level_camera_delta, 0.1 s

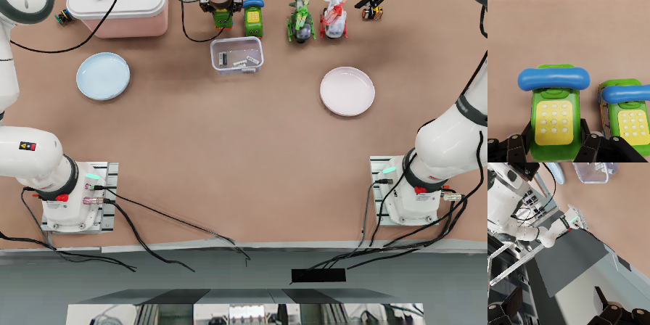R 285 711 688, -80 12 -59, 43 79 -43, 89. L -84 941 825, -1 94 34, 100 1 0, 61. Camera 1030, -1 96 28, 100 1 0

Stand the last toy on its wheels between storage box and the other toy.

R500500500500500500501 L502509499500500500459
